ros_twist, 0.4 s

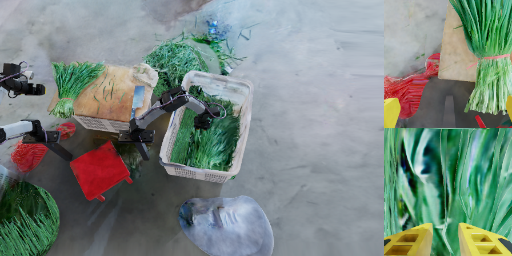R 111 -672 250, -1 2 -100, -17 -98 -1, 23. L 192 270 564, 41 -1 -91, -1 -100 0, 94. Camera -612 -613 1703, 45 0 -89, 0 -100 0

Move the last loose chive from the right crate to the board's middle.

right_twist: {linear: {x: -0.005, y: 0.003, z: -0.050}, angular: {x: 0.00, y: 0.01, z: -0.03}}
right_gripper: {position: 0.024}
left_twist: {linear: {x: 0.000, y: 0.000, z: 0.000}, angular: {x: 0.00, y: 0.00, z: 0.00}}
left_gripper: {position: 0.094}
